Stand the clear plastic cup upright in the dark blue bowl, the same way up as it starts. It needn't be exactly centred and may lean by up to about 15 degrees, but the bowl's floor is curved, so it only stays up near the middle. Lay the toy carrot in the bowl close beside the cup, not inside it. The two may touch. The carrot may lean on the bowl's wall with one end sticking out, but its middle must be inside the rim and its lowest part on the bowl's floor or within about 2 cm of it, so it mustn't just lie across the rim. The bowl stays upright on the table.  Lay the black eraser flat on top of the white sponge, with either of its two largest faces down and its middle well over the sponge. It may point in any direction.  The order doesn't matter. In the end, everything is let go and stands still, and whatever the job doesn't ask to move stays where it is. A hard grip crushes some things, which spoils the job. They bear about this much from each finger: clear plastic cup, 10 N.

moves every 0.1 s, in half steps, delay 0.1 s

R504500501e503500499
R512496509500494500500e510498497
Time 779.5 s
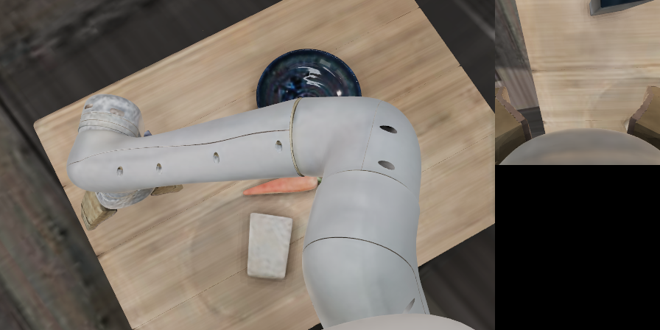C572 R452781328501600496411499454128e529665296

R525492518500488500500e519498496
R539488528502486501500e528496494
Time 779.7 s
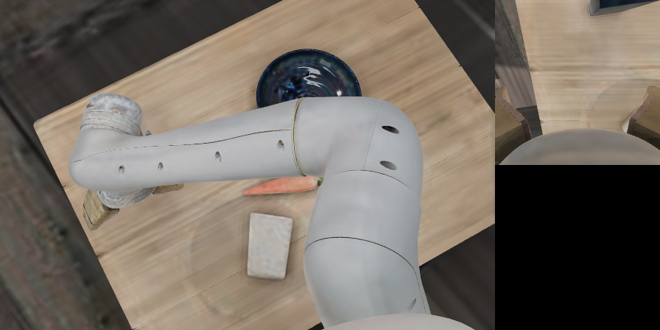C572 R453780329501600496413499451128e530665296

R551484535502484501500e538496491
R560480538502480501500e544494487
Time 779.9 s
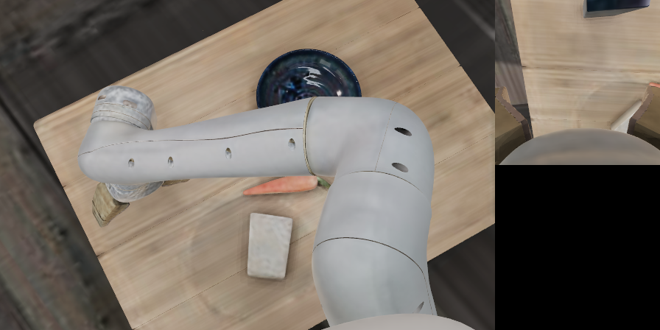C572 R457779331501600496416499445128e532665296

R568478541501476503500e549494485
R576476542502474501500e552494482
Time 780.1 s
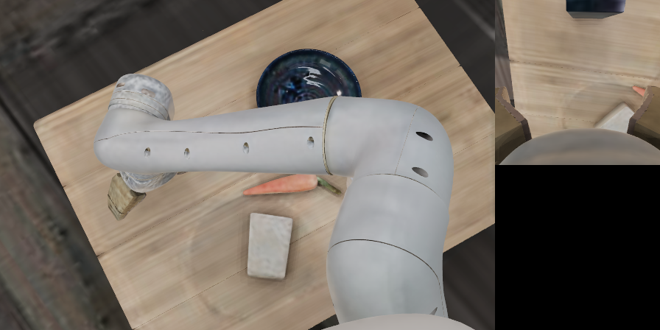C572 R465777336501600497424499435128e538664294

R584474543502474501500e553492480
R585474541502472501500e554492476
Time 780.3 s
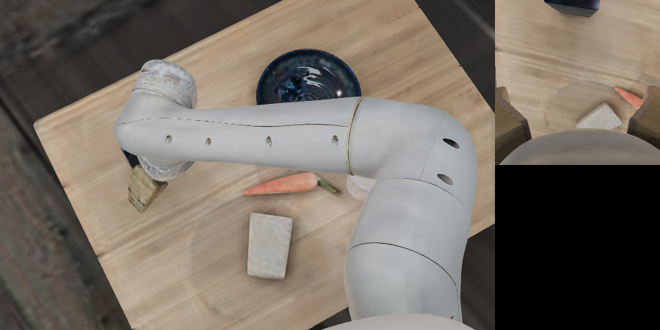C572 R473775340501600497432499427128e543664292

R588474538502474501500e552492475
R586474533501474503500e551492473
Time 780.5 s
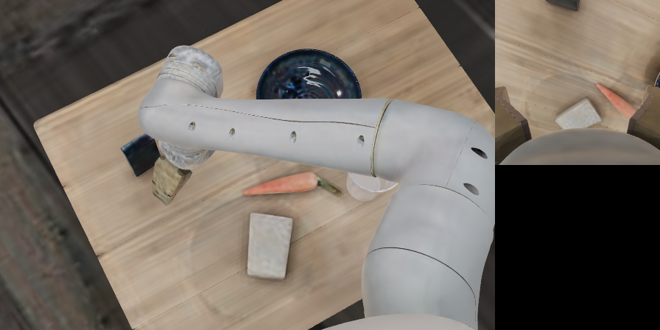C572 R482773344501600498440499420128e548663290

R585474529502474501500e549492472
R581476525502476501500e547494473
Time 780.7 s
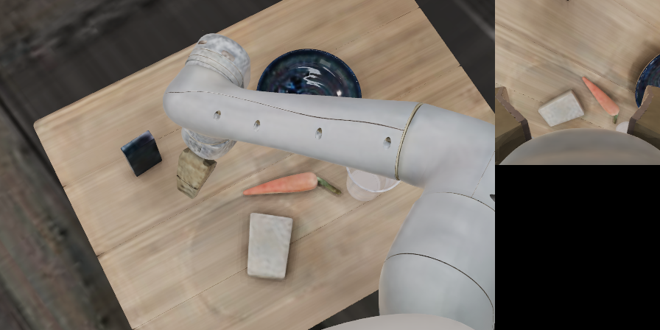C572 R490770347501600498450499414128e553662288

R572478519502478501500e541494473
R563480514502482501500e535494475
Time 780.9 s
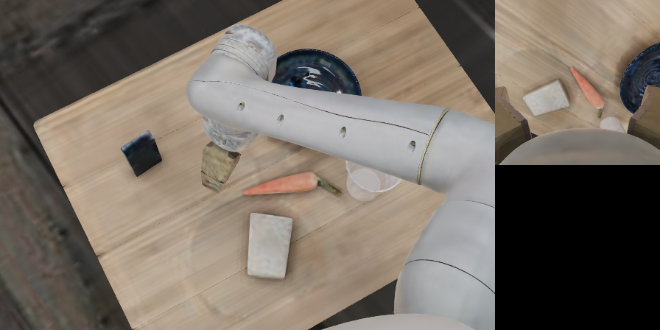C572 R496769348501600499456500410128e556662286

R551484511501486503500e528496478
R538488508501490503500e521496485
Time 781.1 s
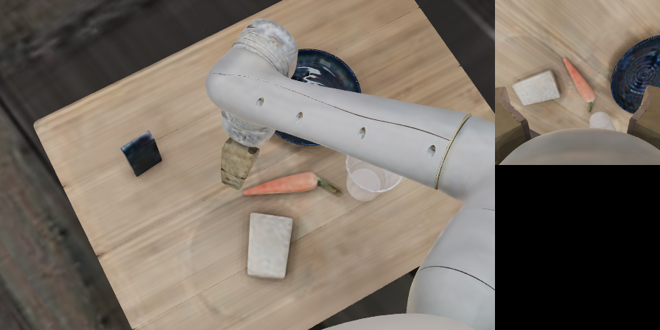C572 R503767350501600499463500407128e560662283

R524492505500494500500e513498490
R510494502e506498496
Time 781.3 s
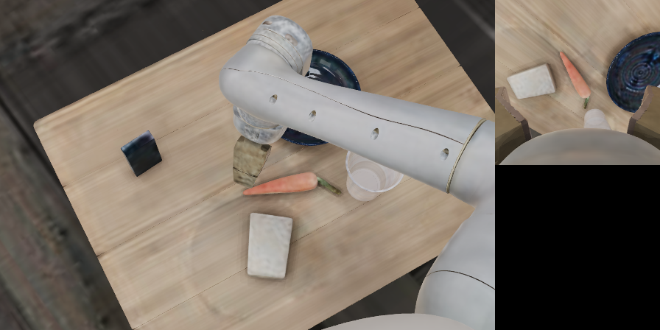C572 R506766350501600499466500406128e561661283

R504496501
hold
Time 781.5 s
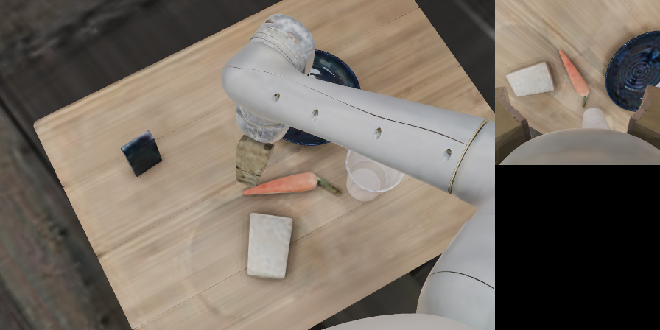C572 R506766350501600499466500406128e561661282

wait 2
R506510500502494501500e504502500
R523540496502478501500e510506502
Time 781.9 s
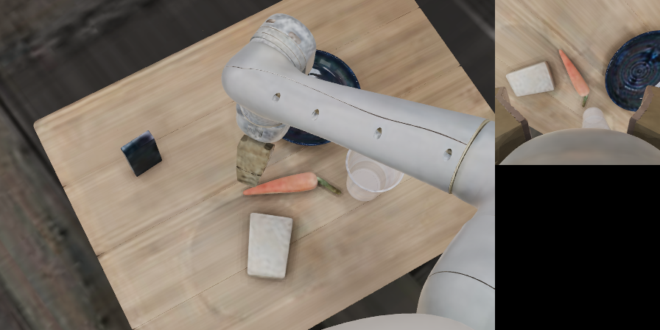C572 R506766351500600500468500405128e562662282

R539574487501460498500e518514505
R552596477501450498500e522520509
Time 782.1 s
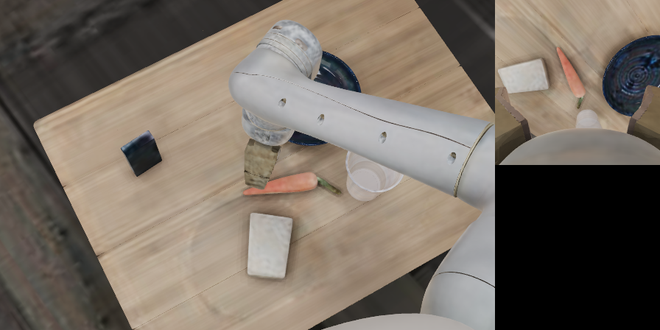C572 R510773350501600501482501402128e564663282

R552600471498448499500e527522508
R546584469498454499500e523520507
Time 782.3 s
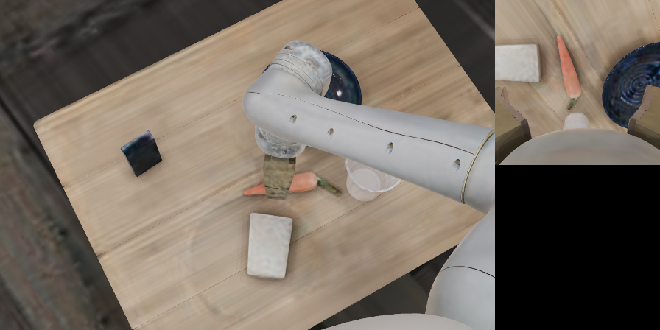C572 R515783348500600502503502400128e566665283

R528556477497470501500e516512504
R511524487499490502500e508506501
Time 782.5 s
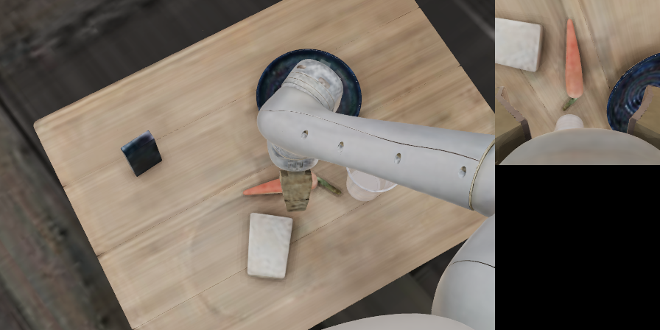C572 R518789345500600501515501401128e568666283

R501506496
hold
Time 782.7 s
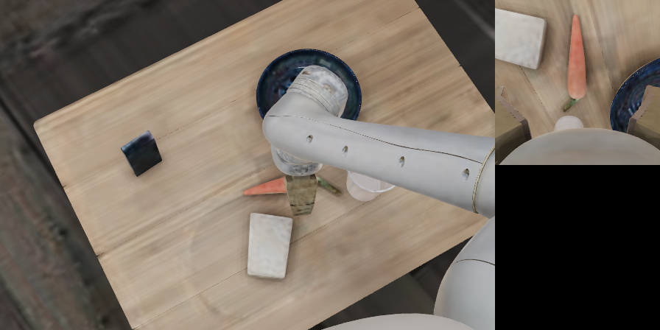C572 R519790345499600501515501401128e568666283

hold
hold
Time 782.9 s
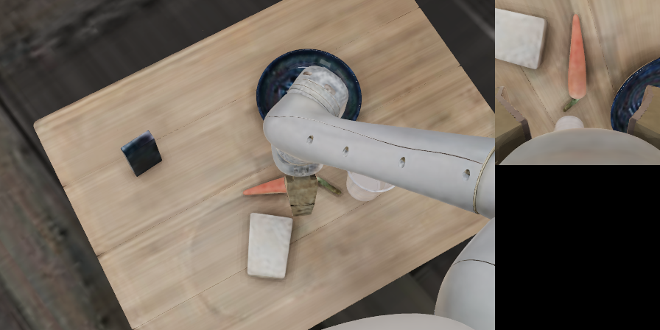C572 R519790345499600501515501401128e568666283

R501504498500500500460
R500508500500500500460
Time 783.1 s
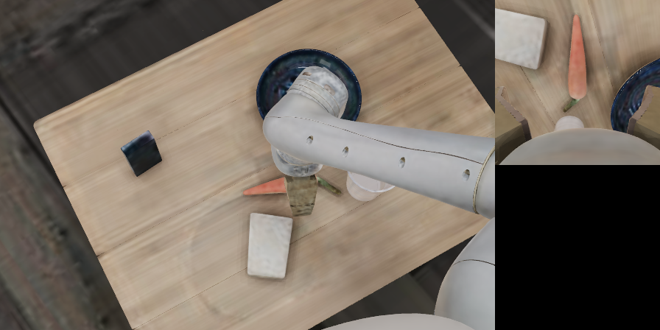C572 R519790345499600501515501401115e568666283

R500510500498500499460
R500510500498500499462
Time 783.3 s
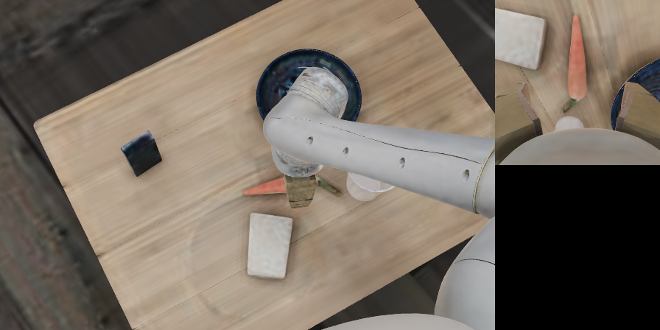C572 R519791345499600501515501401089e568667284

R500508500500500500475
R499504502500500500490
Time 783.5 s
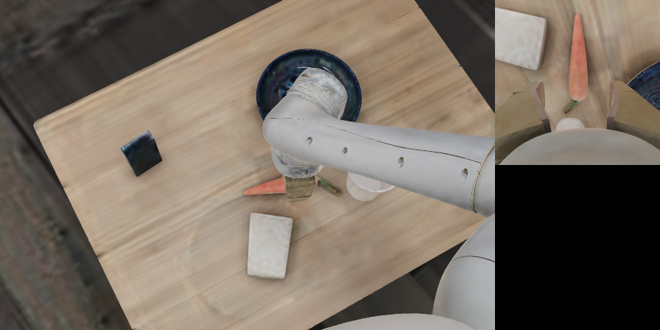C572 R519792345499600501515501401060e568667284

hold
hold
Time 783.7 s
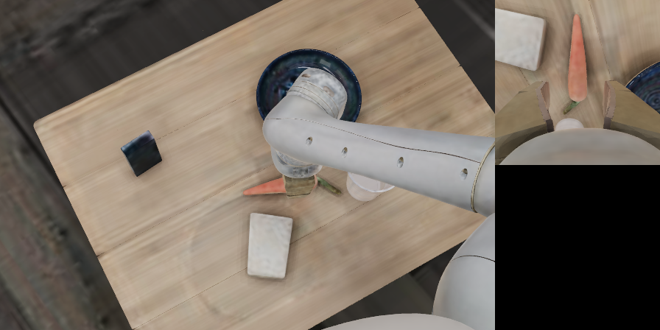C572 R519792345499600501515501401059e568667284

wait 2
R500532500e496512516
R500590500e489536545
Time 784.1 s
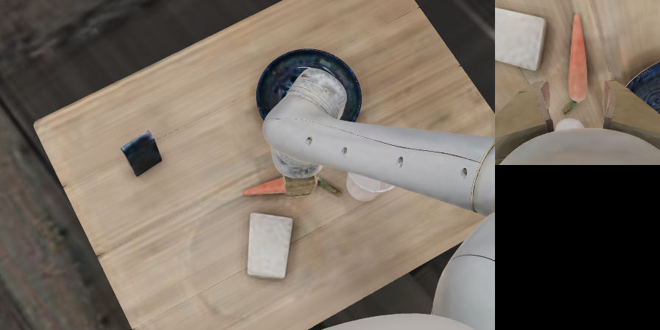C572 R519794345499600501515501401059e568669286

R502606494e489544551
R502562490e493526529
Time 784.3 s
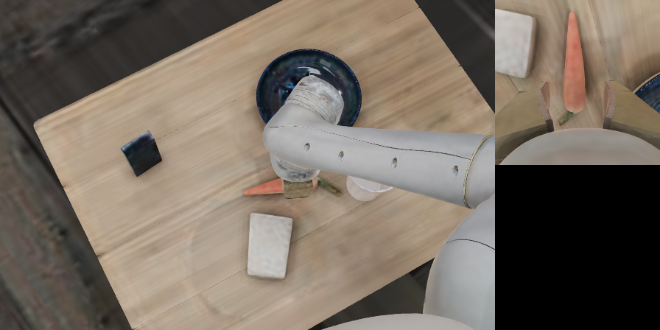C572 R519805345499600501515501401059e567672290

R500516496
hold
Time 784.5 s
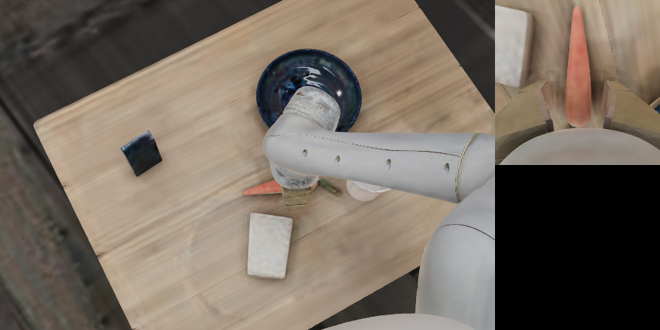C572 R519807344499600500515500401059e566674292

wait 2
R502502501503500499492
R500504500501500498492
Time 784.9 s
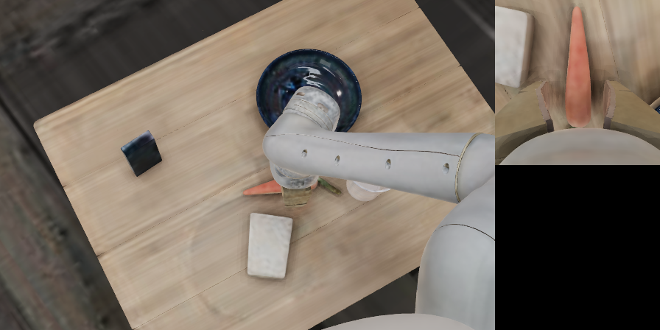C572 R519808344500600501515501401055e566673292

R500500500500500500484
R500500500500500500484
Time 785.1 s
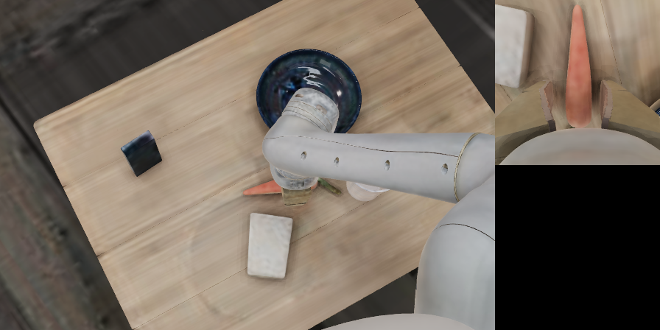C572 R519808344500600501515501401046e566673292

R499500502500500500484
R500500500500500500484
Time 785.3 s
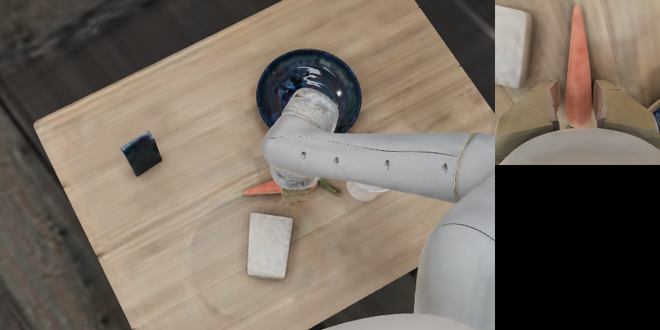C572 R519808344500600501515501401034e566673292

R500500500500500500484
R500500500500500500484
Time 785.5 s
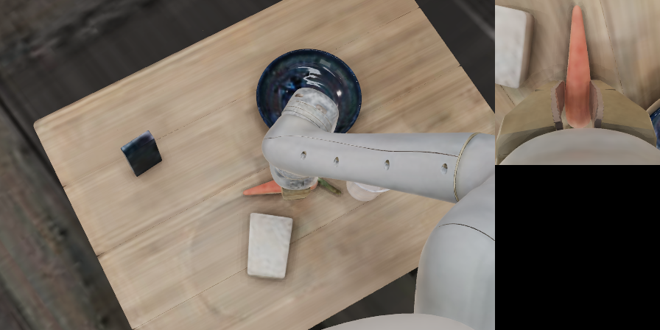C572 R519808344500600501515501401026e566673292

R500500500500500500484
R500500500500500500492
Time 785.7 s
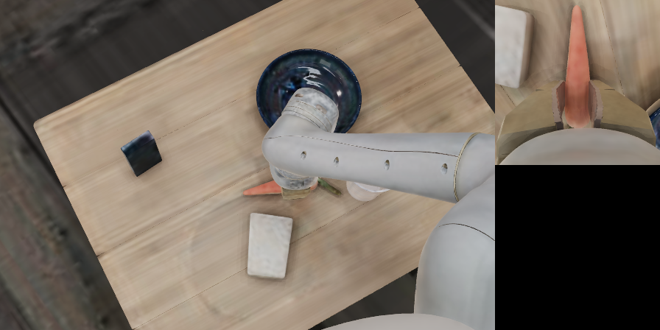C572 R519808344500600501515501401026e566673292

R499486515501506503492e503500497
R498452551502526505492e508498495
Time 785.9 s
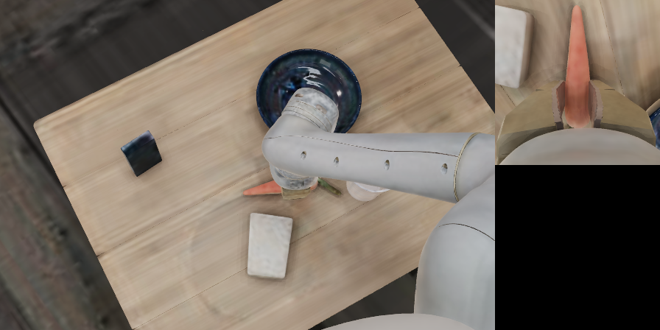C572 R519807345500600501515501401026e566673292

R500408590501548509490e513496490
R504374611501558513490e516496487
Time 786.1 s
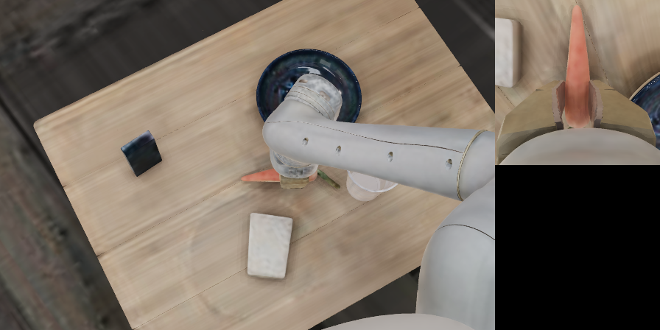C572 R518798353497600501497501400026e567673291

R510362607502558518490e518494486
R516374587502548518490e517494485
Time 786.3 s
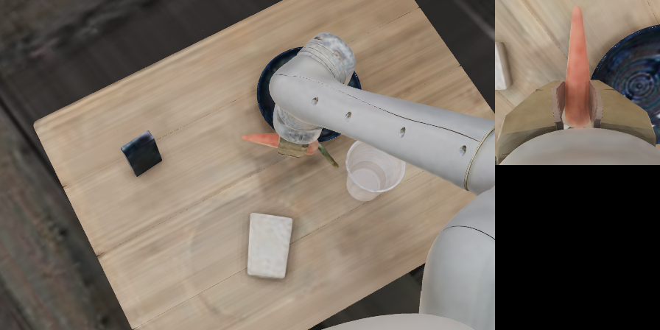C572 R519784365491600502476500403026e569673290

R515416555502530511490e510496491
R508464523500512504490e504498495
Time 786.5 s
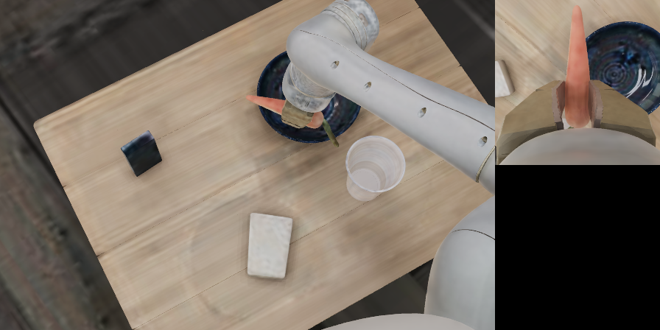C572 R520776370487599503466499406026e570673289

R503492503
hold
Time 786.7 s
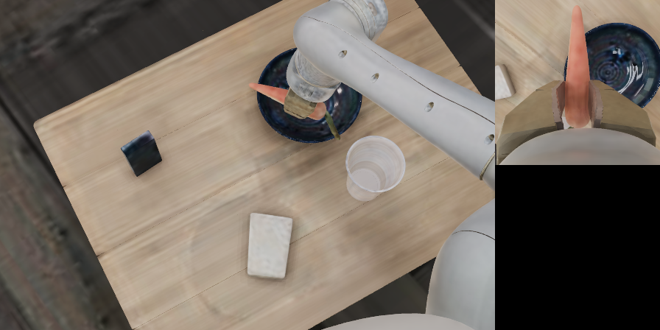C572 R521773371487599504463499407026e570672289

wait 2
R509514533500518506490e505520515
R536548602499556519490e518568548
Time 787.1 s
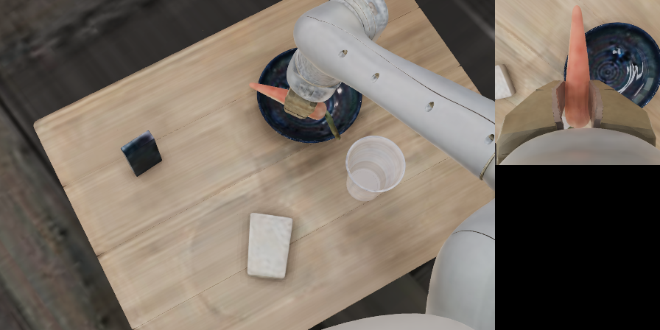C572 R521773373486599504461498408026e570674290

R576584647497584529490e532610568
R583584618495570524490e530600555
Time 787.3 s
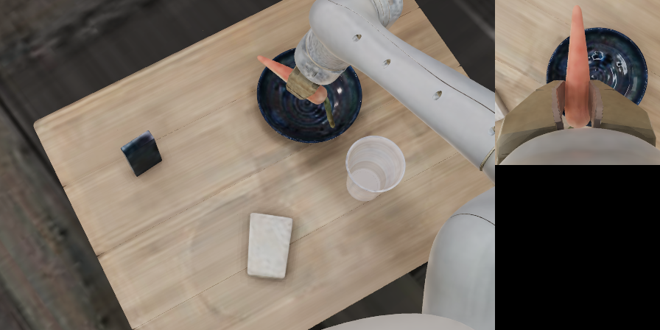C572 R527780390476597511434492426026e573683296

R550548549496530509490e516552525
R509514510499506502490
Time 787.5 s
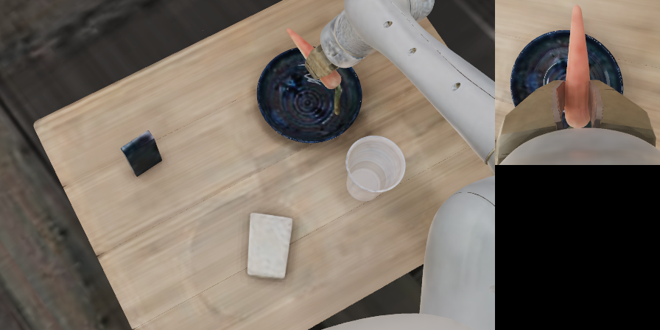C572 R533786396474596512425488435026e575689300

hold
hold
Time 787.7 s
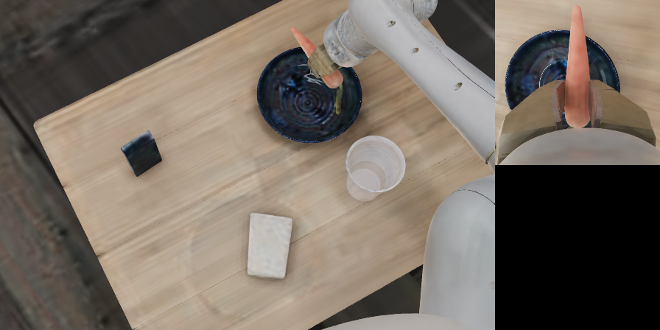C572 R533786396474596512424488436026e575690300

hold
R499526502e500512506
R499576502e502534518
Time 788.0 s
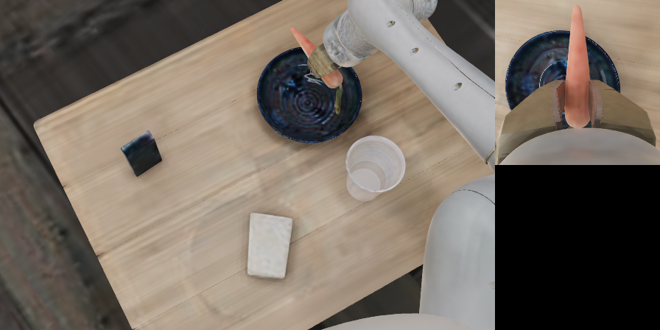C572 R533787397474596514424488436026e575691301

R501592496e503540520
R501556492e502524511
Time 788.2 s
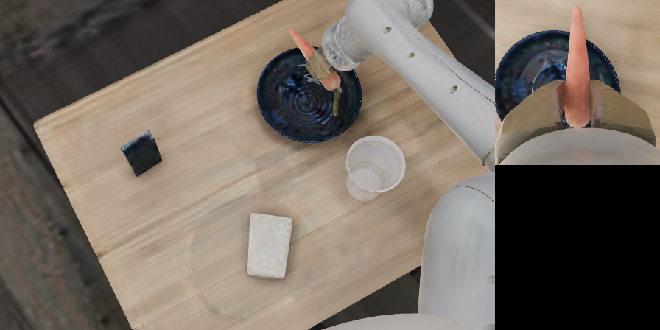C572 R533797397474596513424488436026e575694302

R501514496
hold
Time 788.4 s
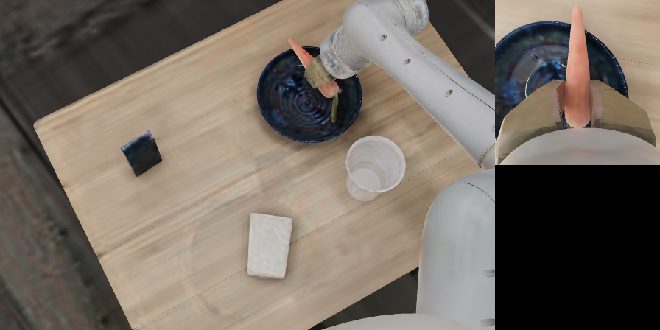C572 R533798397474596513424488436026e575696303

hold
hold
R501502498500500500514
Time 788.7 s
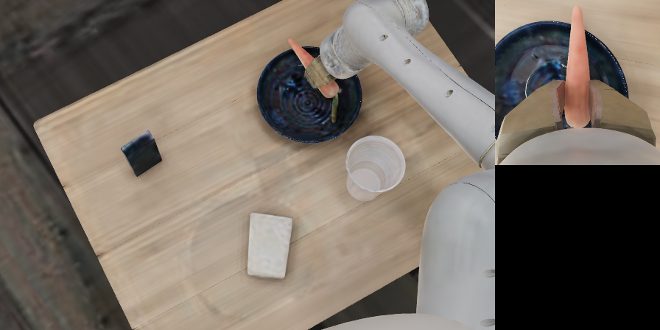C572 R533798397474596513424488436026e576696303

R500502500500500500512
R500500500500500500508
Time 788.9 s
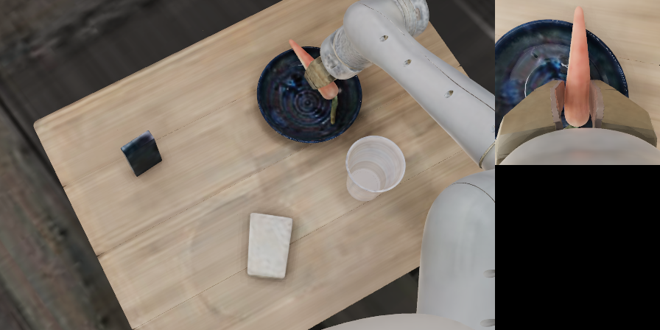C572 R533799396474596513424488436032e576696303

hold
hold
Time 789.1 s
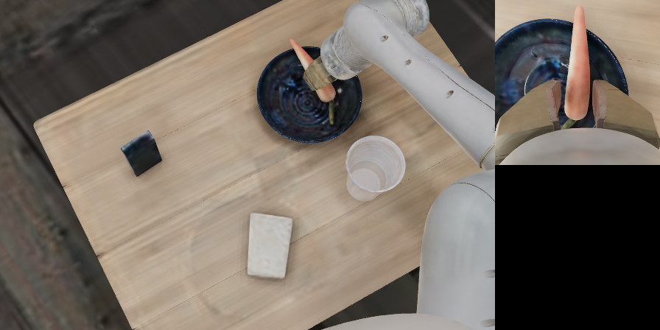C572 R533799396474596513424488436036e576696303

hold
R499488502
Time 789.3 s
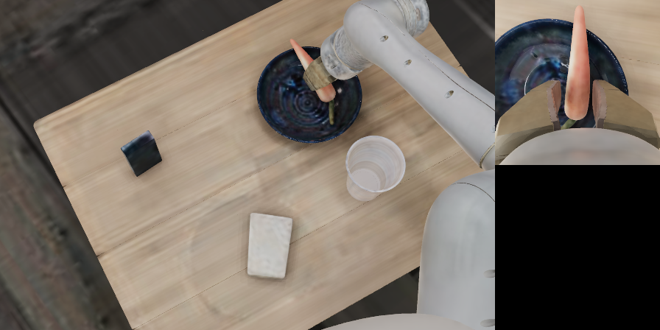C572 R533799396474596513424488436036e576696303

R499476502
R497466501
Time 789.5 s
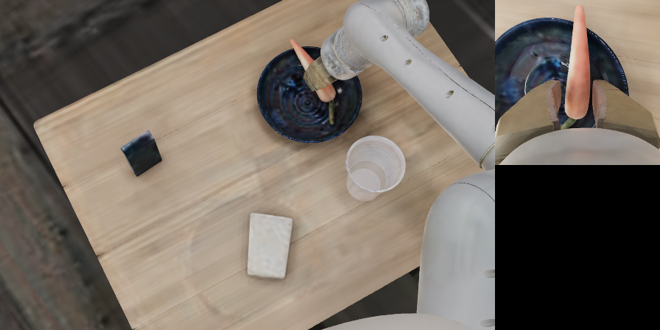C572 R533798396474596512424488436036e576695303

R497464503
R497466503
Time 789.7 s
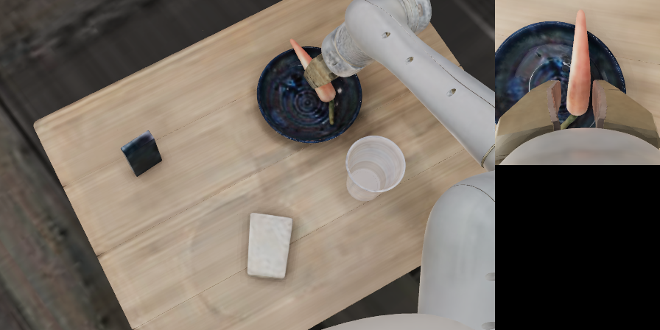C572 R533795396474596512424488436036e576694302

R499478502
R499478502500500500540
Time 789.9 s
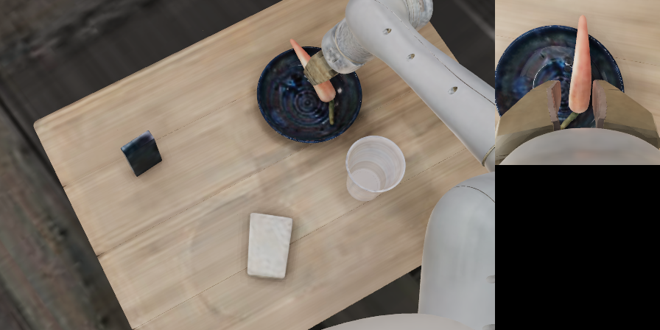C572 R533792396474596513425488436036e575693301

R499472502500500500540
R499466504500500500540
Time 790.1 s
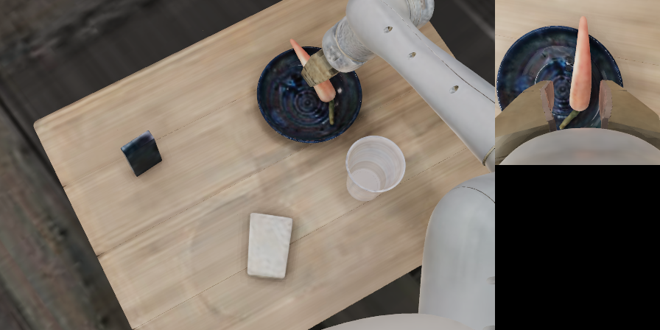C572 R533790396474596512425488436069e575692301

R499474502500500500536
R499486502502500501524
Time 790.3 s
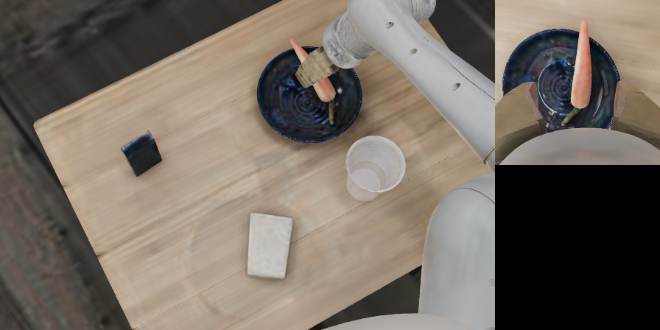C572 R533787396474596512425488436096e575691300

R499494502500500500509
hold
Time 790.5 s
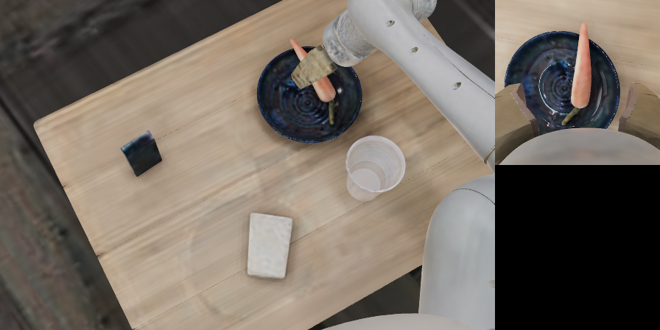C572 R533786396474596512425488436105e575691300

hold
hold
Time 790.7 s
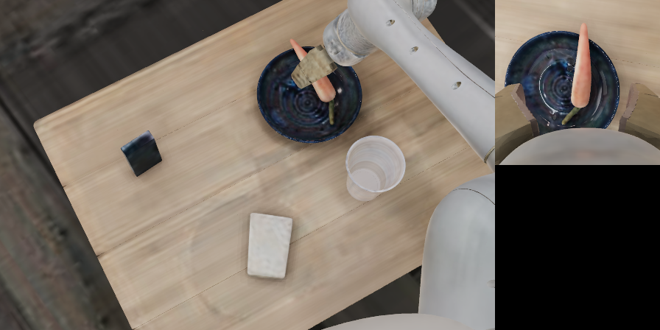C572 R533786396474596512425488436105e575690300

hold
R504492489e504488489
R516478453498498495500e515464467
R533458408494496487500e525434435
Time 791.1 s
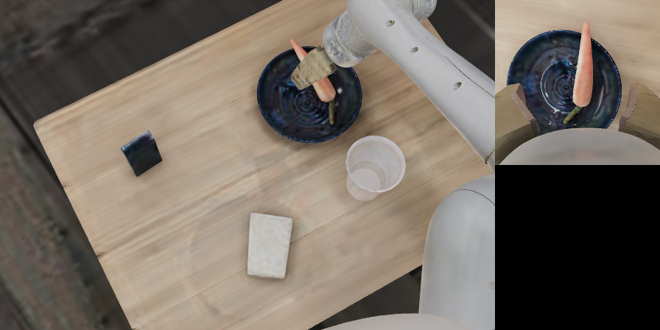C572 R534785392475596511425488435105e576687297

R550440371492494482500e532414405
R560436350492494477500e531404386
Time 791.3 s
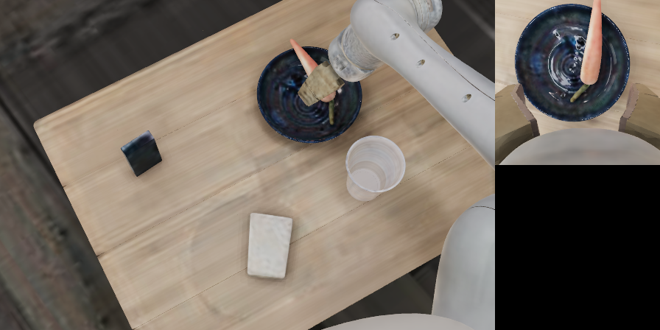C572 R538780379481598507426490434105e579679289

R568440340492494476500e527406375
R567450348494494476500e519418379
